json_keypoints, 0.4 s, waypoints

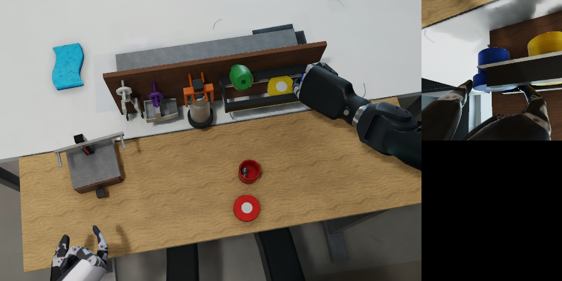R 568 -213 126, 69 -21 -69, 32 95 3, 56, tips 6 86 175, 8 159 188, -6 95 121, -25 98 124, -43 98 120. L 309 287 161, 92 21 -34, 21 -98 -3, 44, tips 4 109 164, 5 176 168, 14 112 108, 34 115 106, 51 120 104. Camera 182 60 1021, 31 -4 -95, -13 -99 0
{"right": {"points": [485.1, -187.3, 208.9, 555.9, -248.7, 124.9, 580.6, -176.5, 127.5], "thumb": [6.2, 86.2, 174.9], "index": [7.8, 159.3, 187.6], "middle": [-6.4, 94.5, 120.7], "ring": [-24.5, 97.9, 123.8], "little": [-42.9, 98.3, 119.8]}, "left": {"points": [198.4, 261.6, 201.7, 315.4, 255.4, 160.3, 301.8, 318.2, 162.3], "thumb": [4.2, 109.2, 164.4], "index": [4.9, 176.2, 167.7], "middle": [13.8, 112.1, 108.1], "ring": [34.4, 115.3, 106.0], "little": [51.3, 119.6, 104.3]}}

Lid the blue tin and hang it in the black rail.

{"right": {"points": [484.3, -183.3, 208.8, 562.2, -224.4, 125.2, 573.8, -188.9, 127.0], "thumb": [6.3, 86.0, 174.9], "index": [7.8, 158.8, 187.7]}, "left": {"points": [198.6, 261.8, 201.6, 316.0, 253.7, 160.2, 301.5, 320.4, 162.4], "thumb": [4.2, 109.5, 164.3], "index": [5.0, 175.6, 167.8], "middle": [13.8, 112.1, 108.0]}}
